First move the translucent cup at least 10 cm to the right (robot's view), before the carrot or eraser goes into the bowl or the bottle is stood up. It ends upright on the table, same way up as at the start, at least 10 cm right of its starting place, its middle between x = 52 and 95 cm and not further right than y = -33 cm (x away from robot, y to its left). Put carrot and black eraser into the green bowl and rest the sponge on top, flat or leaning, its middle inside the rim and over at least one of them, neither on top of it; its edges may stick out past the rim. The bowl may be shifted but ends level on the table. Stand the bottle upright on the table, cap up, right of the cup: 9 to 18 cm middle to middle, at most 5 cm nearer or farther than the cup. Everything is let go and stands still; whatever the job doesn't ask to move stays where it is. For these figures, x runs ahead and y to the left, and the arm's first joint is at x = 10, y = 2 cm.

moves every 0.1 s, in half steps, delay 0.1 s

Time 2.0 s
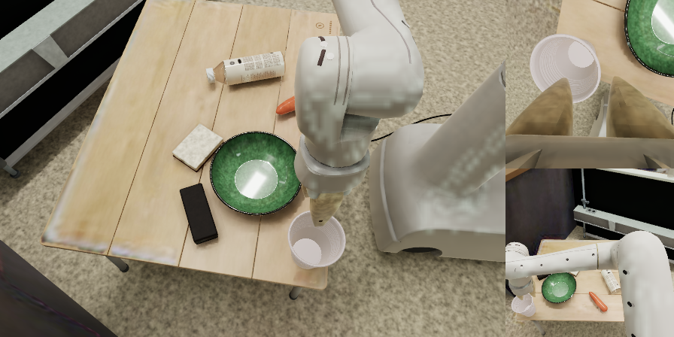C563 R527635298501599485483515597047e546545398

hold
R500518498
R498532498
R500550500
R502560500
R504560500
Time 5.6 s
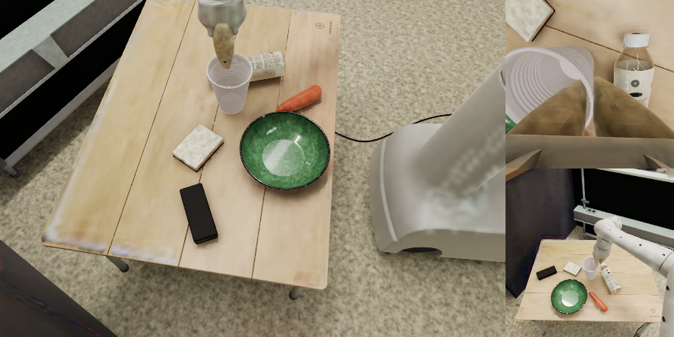C563 R485645388502599485483515597007e567549433

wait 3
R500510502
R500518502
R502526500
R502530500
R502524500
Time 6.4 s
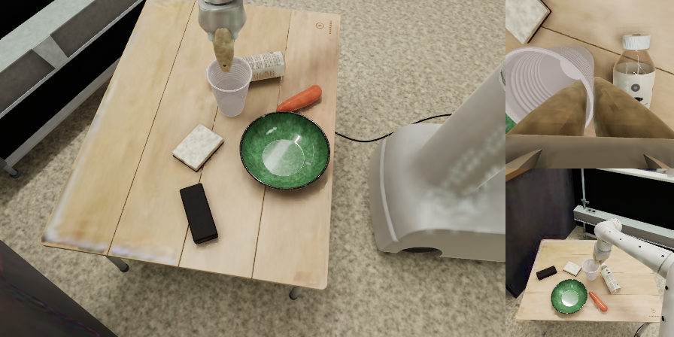C563 R485648388502599485483515597007e567550434

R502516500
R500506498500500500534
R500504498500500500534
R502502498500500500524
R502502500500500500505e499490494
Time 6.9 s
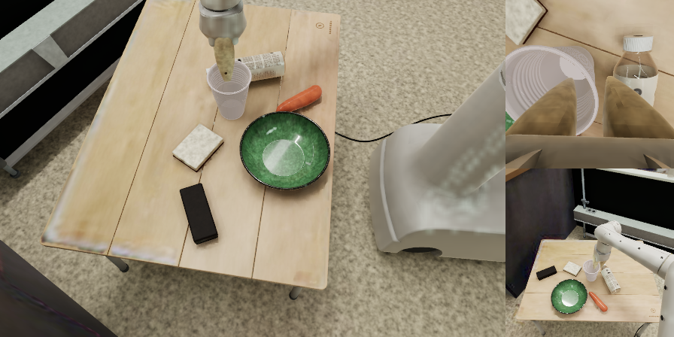C563 R485651388502599485483515597037e566551434

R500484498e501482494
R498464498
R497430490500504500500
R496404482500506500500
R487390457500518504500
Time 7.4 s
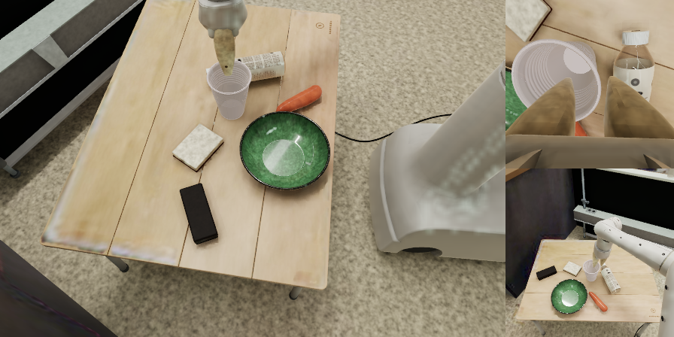C563 R486643388502599485486515598039e567547432

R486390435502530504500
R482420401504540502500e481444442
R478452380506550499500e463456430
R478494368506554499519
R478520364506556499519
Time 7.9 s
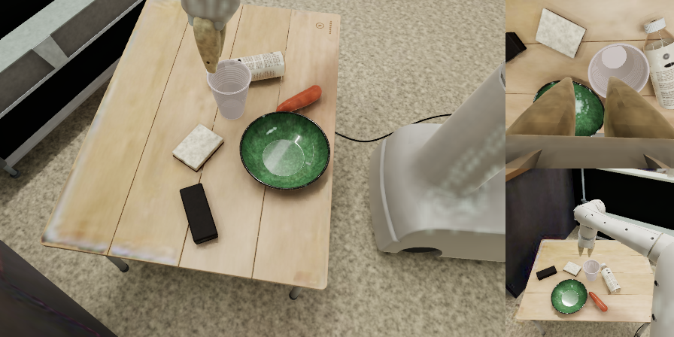C563 R481624367497599489524511596043e563536420

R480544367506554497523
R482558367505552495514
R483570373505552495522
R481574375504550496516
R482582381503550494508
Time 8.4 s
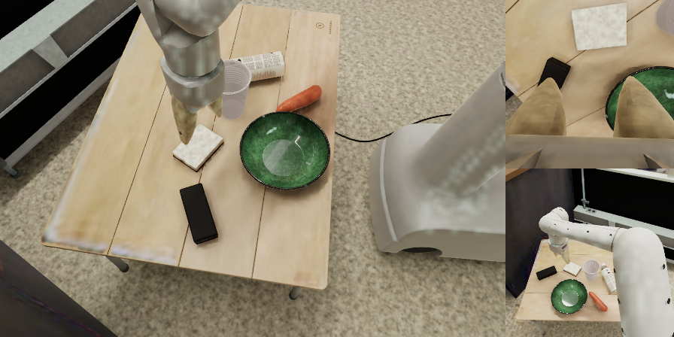C563 R475636335495600497571506570081e546541399

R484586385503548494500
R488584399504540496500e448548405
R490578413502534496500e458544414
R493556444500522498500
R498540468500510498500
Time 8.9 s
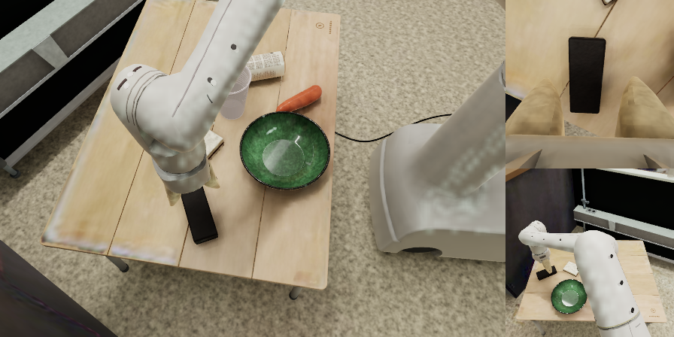C563 R471656311499600500593501538085e532553378

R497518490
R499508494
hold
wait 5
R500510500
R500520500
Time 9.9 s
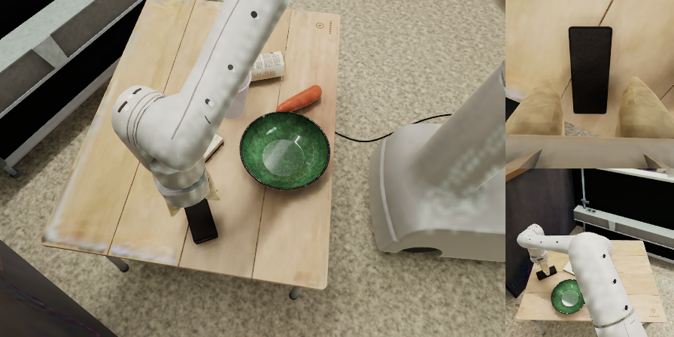C563 R471660308499600500594501535085e530556374

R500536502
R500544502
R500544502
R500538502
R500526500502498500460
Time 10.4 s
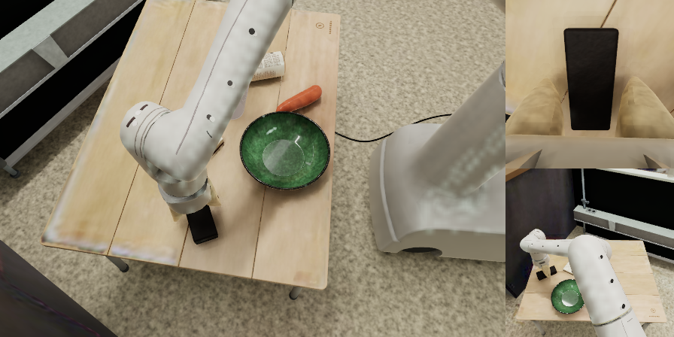C563 R471669308499600500594501535085e529560374

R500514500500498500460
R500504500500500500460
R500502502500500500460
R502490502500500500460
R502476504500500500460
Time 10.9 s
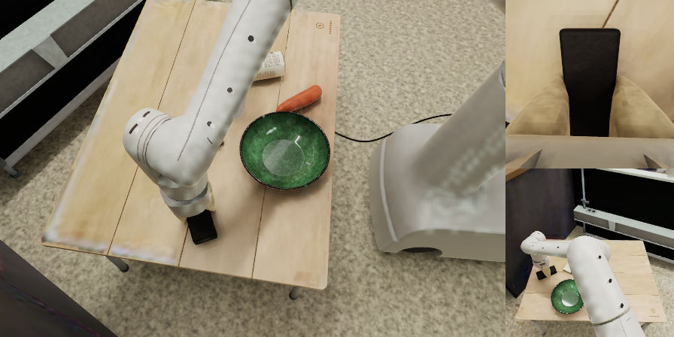C563 R471671308499600500594501535059e529561374

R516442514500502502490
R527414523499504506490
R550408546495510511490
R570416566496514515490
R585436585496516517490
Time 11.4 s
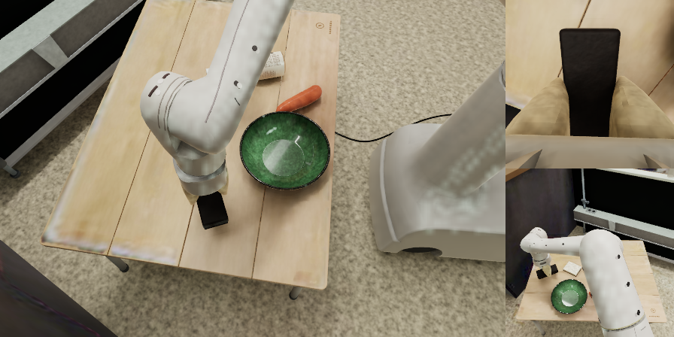C563 R479656314495600499595505530059e536549385

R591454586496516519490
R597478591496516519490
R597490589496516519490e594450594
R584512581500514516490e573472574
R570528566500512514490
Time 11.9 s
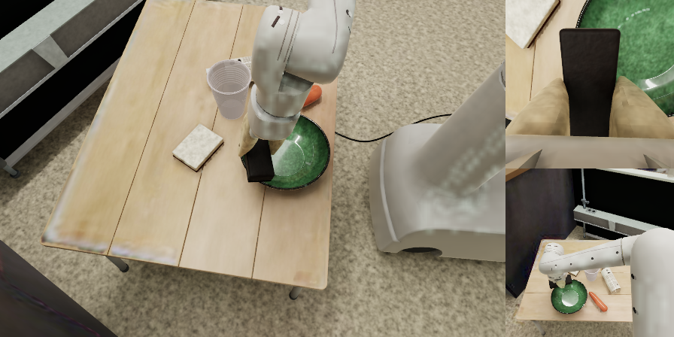C563 R503651335479598498597521514059e556533408

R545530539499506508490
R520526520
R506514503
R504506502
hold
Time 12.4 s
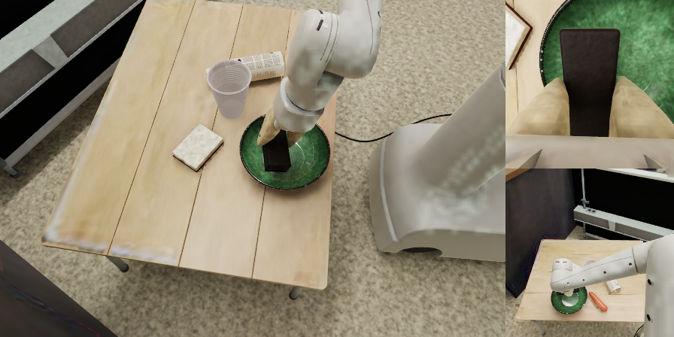C563 R511657342474597498596526509059e561533414

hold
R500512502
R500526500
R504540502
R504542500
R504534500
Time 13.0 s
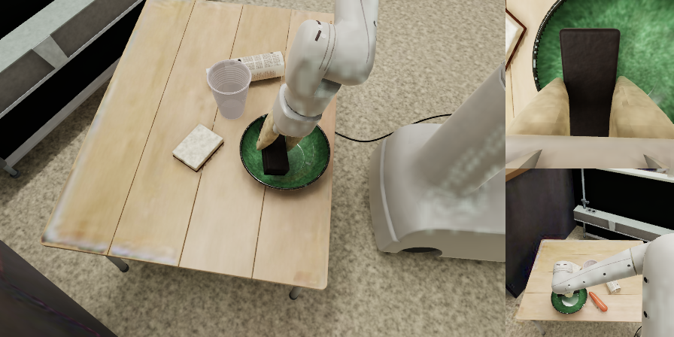C563 R511662342474596498596527509059e559535414

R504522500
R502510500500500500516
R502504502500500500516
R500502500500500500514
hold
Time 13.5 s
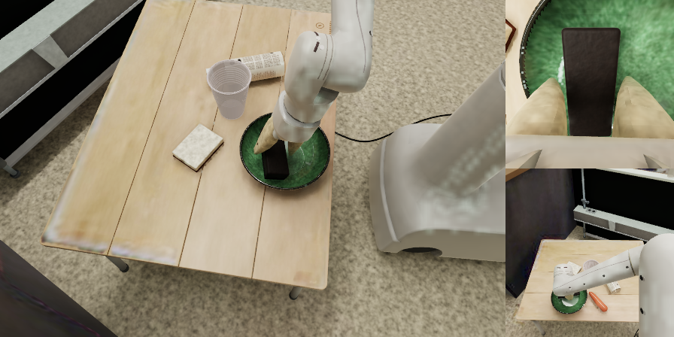C563 R511666342474596498596526509073e557538414

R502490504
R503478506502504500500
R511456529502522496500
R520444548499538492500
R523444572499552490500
